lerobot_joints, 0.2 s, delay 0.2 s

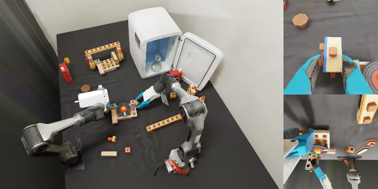R joints -1 105 -74 34 61 -140, 322 -46 43, -6 50 -87, -99 -12 0, 29. L joints 20 79 -47 46 52 49, 300 168 91, 63 10 -77, 14 -99 -2, 41. Camera -191 -45 1030, 51 -3 -86, -3 -100 1
{"right_j1.pos": -1.1, "right_j2.pos": 104.8, "right_j3.pos": -73.6, "right_j4.pos": 34.1, "right_j5.pos": 60.8, "right_j6.pos": -139.5, "right_grip.pos": 22, "left_j1.pos": 20.4, "left_j2.pos": 79.2, "left_j3.pos": -47.4, "left_j4.pos": 45.6, "left_j5.pos": 52.4, "left_j6.pos": 49.4, "left_grip.pos": 31}

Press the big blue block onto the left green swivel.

{"right_j1.pos": -0.5, "right_j2.pos": 104.5, "right_j3.pos": -73.6, "right_j4.pos": 34.7, "right_j5.pos": 60.9, "right_j6.pos": -139.2, "right_grip.pos": 0, "left_j1.pos": 19.9, "left_j2.pos": 79.8, "left_j3.pos": -49.1, "left_j4.pos": 44.4, "left_j5.pos": 48.7, "left_j6.pos": 49.4, "left_grip.pos": 0}
